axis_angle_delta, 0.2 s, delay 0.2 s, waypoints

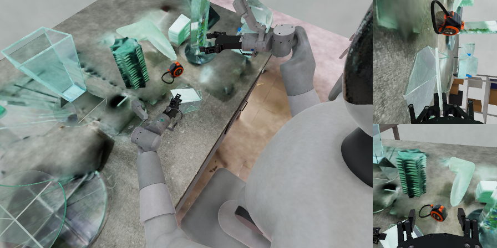R 458 -323 245, 93 25 -29, 26 -96 2, 71. L 462 -151 52, 20 -91 -35, 8 -34 94, 4. Camera 148 207 711, 30 -39 -87, -79 -61 0

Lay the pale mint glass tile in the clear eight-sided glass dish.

left position: -0.1 0.6 -1.1; rotation: 0.98 0.18 -0.01 12.6; gripper: 2.0
